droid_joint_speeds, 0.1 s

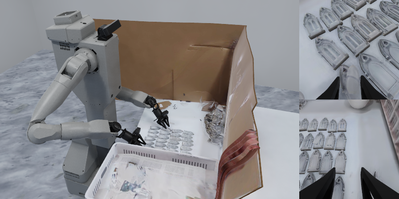R joints 22 -59 22 126 -61 -8 -35, 439 -262 125, 86 12 -50, 8 -99 -9, 37. L joints -16 4 -12 -109 -19 38 22, 495 73 30, 70 -33 -63, -50 -86 -10, 29. Camera 887 -1392 1306, -28 78 -56, 94 34 0

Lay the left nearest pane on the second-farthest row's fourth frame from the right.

[0.00, 0.00, 0.00, 0.00, 0.00, 0.00, 0.00, 0.59, 0.01, 0.01, 0.02, 0.03, 0.01, -0.02, 0.01, 0.69]
